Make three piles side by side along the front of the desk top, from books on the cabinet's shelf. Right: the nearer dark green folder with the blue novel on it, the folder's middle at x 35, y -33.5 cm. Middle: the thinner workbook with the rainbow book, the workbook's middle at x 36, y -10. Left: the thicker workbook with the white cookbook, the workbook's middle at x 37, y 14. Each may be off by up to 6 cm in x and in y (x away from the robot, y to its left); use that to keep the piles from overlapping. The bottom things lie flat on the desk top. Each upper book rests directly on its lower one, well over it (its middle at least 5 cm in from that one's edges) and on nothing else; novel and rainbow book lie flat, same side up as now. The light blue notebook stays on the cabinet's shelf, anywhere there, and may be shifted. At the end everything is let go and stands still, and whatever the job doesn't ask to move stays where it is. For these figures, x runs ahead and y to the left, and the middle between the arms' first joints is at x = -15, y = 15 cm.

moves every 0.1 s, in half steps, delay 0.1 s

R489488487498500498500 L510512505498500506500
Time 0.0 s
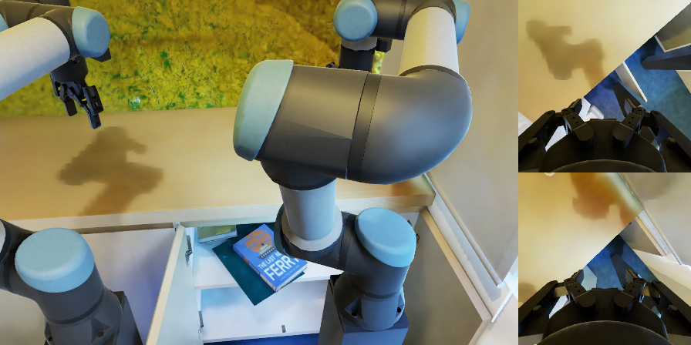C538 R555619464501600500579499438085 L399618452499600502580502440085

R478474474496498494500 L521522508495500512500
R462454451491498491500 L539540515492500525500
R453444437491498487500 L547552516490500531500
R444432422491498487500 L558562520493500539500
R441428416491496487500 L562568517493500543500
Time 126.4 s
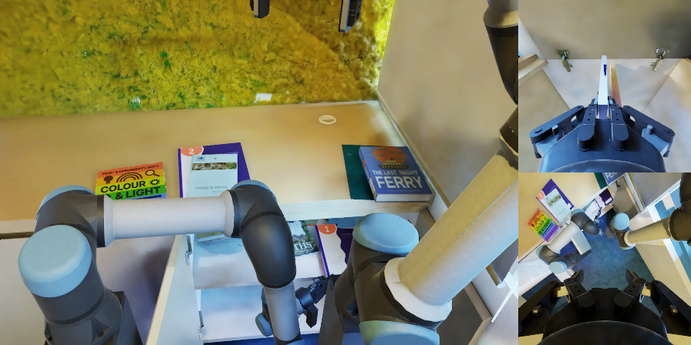C538 R511533354500600500587500451085 L566789471583495556503600504017

L484492445500524500490
L482492451498522500490
L485488457500518500490
L492488477500510498490
L499490492
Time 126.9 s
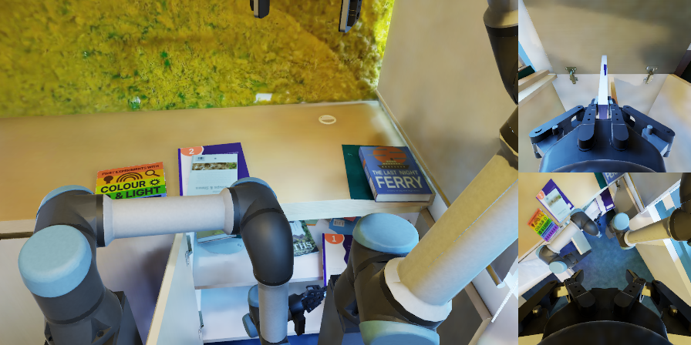C538 R511533354500600500587500451085 L561789459591496542503600503017

L504492504
L502492504
L504492504
L502494502
hold
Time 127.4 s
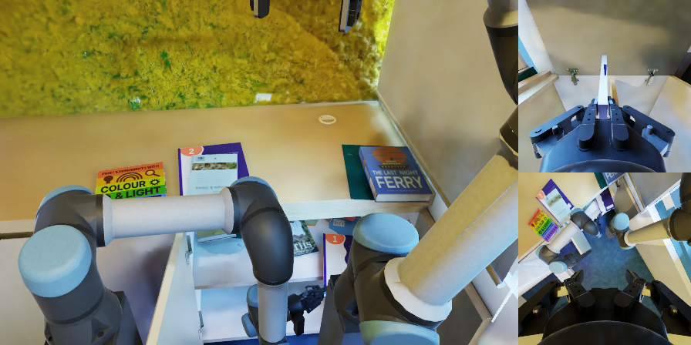C538 R511533354500600500587500451085 L561788459591495541504600503017

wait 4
L491486491502492500490
L480470479504486500490
L465456467504476500490
L459452459502474500490
L448448448498468502490
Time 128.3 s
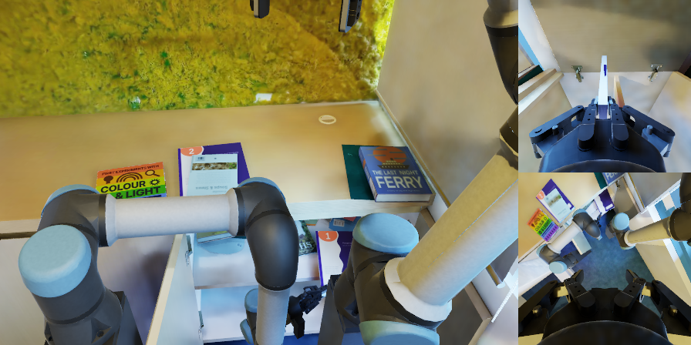C538 R511533354500600500587500451085 L557782455586494550504600506017

L441446442496466502490
L437446437494464504490
L439448435494464504490
L444446430494464504490
L448446428496464504490
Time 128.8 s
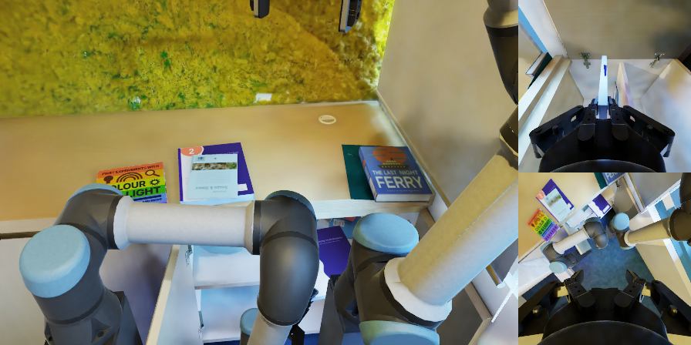C538 R511533354500600500587500451085 L544770442569498572500600503017

L450444422496464504490
L451444418498464502490
L451438412500464500490
L451436410502464502490
L451432406504464502490
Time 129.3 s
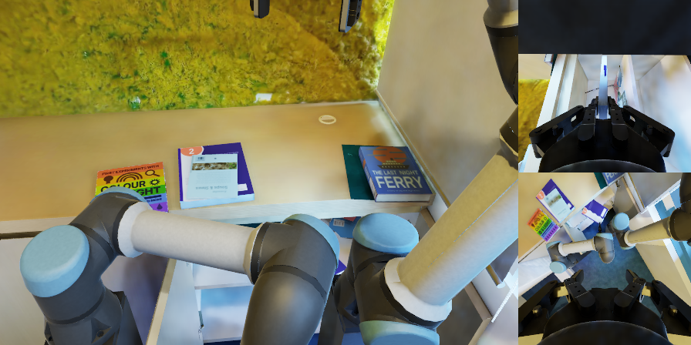C538 R511533354500600500587500451085 L534756423546500589499600501017

L453430405504464502490
L455426407504466500490
L457426409502466502490
L461422409500464500490
L463420409498462500490
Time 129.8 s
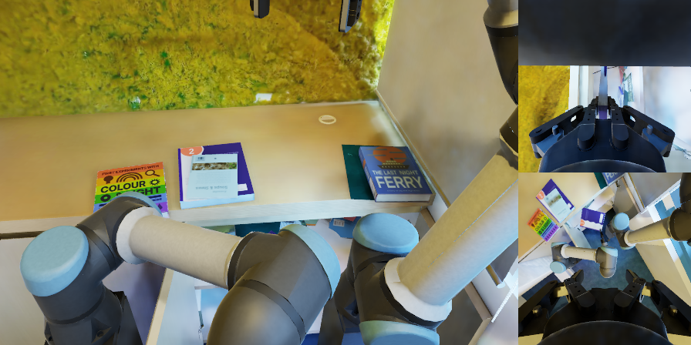C538 R511533354500600500587500451085 L524740402519498598500600502017

L467414412496464500490
L469410416496466502490
L476400430500474504490
L479392441504478506490
L485380463508488505490
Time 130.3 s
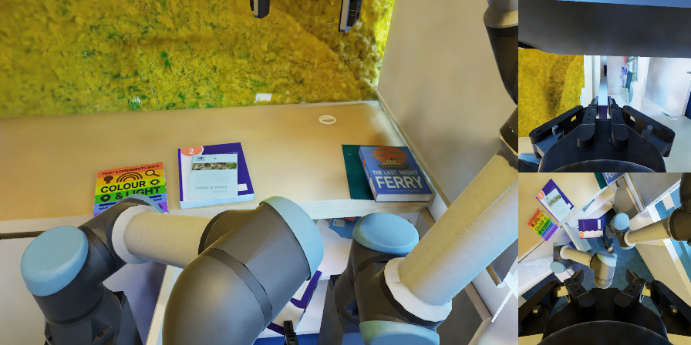C538 R511533354500600500587500451085 L518719383493502600501600499017

L490376477510494505490
L498372498512506505490
L505374512514512505490
L519382537512524505490
L530392552510532505490
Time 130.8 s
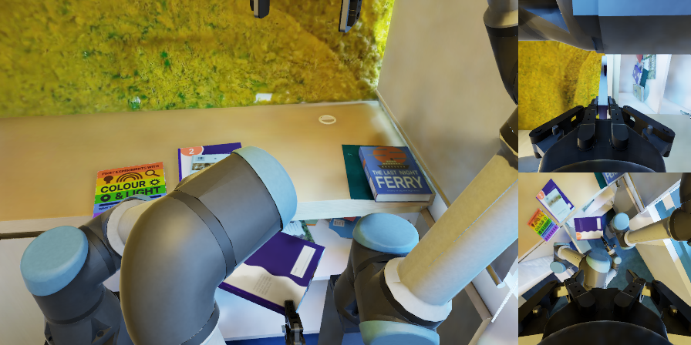C538 R511533354500600500587500451085 L518692381494494600499600506017

L532408578504538506490
L527420592500536504490
L521436609496534506490
L519444613495534508490
L513460619495534508490
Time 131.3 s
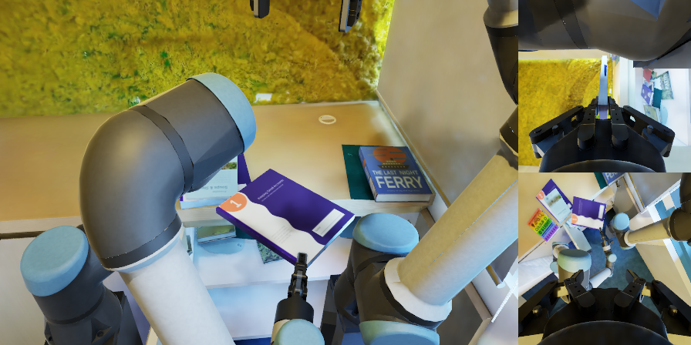C538 R511533354500600500587500451085 L525673399521494598499600506017

L511472621493534509490
L504494624494534504490
L500504622498536500490
L489520613502536496490
L482522604506536498490
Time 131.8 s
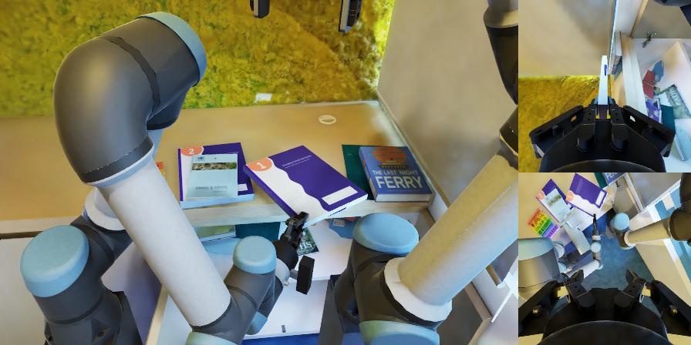C538 R511533354500600500587500451085 L528669426548499588499600501017

L473530592506534500490
L467534587506532500490
L460538577504530500490
L457540572502528502490
L457540562502524504490
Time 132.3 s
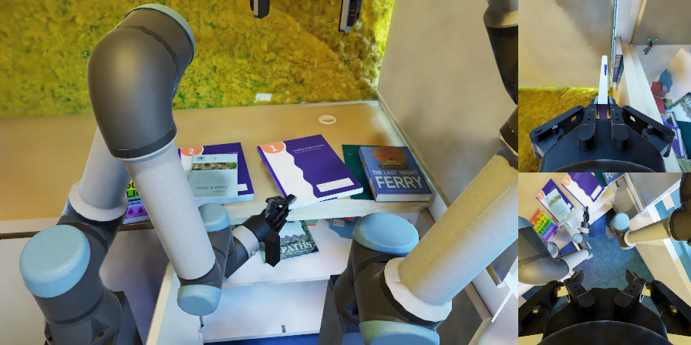C538 R511533354500600500587500451085 L522674447569494572504600505017

L458538553500520504490
L463534539500516502490
L466530533500514502490
L477532520500510502490
L485532515498506504490
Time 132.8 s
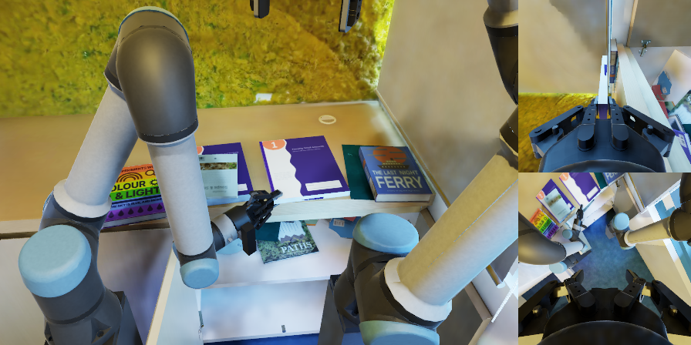C538 R511533354500600500587500451085 L514680457578493562504600506017

L494536506496502504490
L496538506494500504490
L498542504494500504490
L498540504494500504490
L498528502
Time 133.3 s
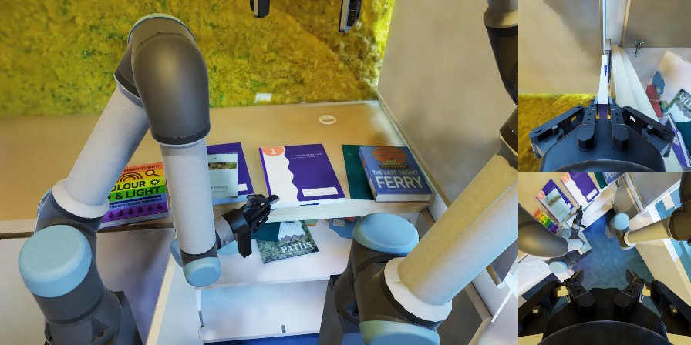C538 R511533354500600500587500451085 L513686459580497561502600503017

L500516500
L500508500498500502536
L500508500498500502536
L500506500498500500536
L500506500500500500526
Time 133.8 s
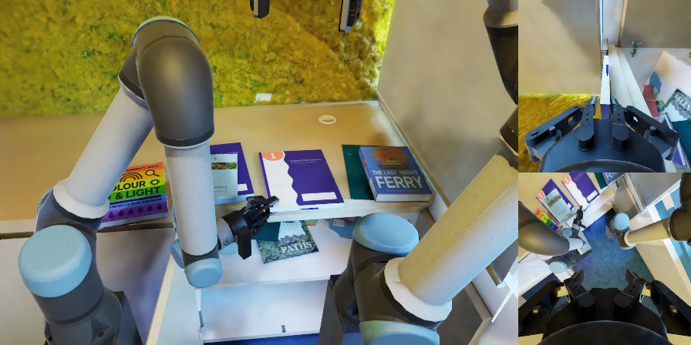C538 R511533354500600500587500451085 L513688459580498561501600502033

L500506498500500500514
L498506498
L498504500
L498504500
hold
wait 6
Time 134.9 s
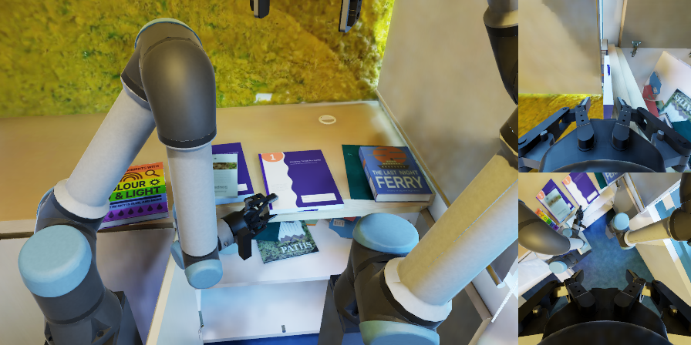C538 R511533354500600500587500451085 L513689459580498561501600502053

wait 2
L493500485498496502500
L486500469498494502500
L480498449498490502500
L478496444498488500500
L473496462498484500507
L471496488498480500507
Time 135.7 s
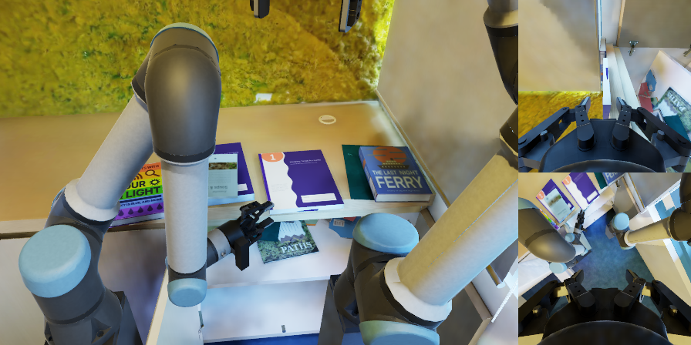C538 R511533354500600500587500451085 L509689451575500566499600500053

L463498513500470500506
L457498517500464500500
L447498520500460500500
L445498518498458500500
L443498514500458500500
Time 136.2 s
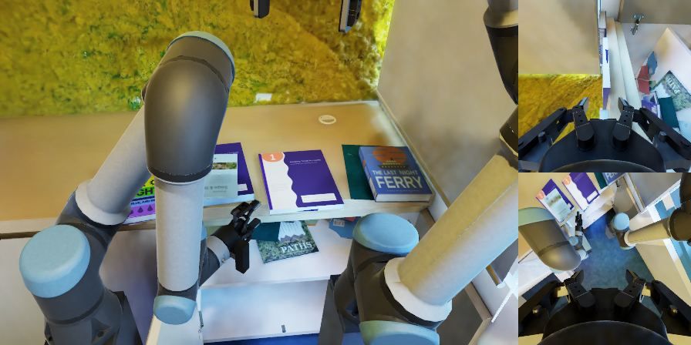C538 R511533354500600500587500451085 L499689453556501583499600499060

L443498510500456498500
L442498505502458498500
L442498503502458498500
L442498499502458498500
L440498497500456498500
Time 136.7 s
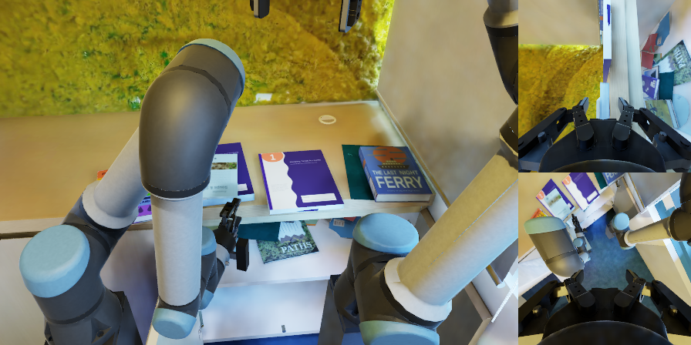C538 R511533354500600500587500451085 L485689455525500597500600500060

L439498493500456498500
L437498491500458500500
L439500489502458500500
L439500485500458500500
L438500483500458498500
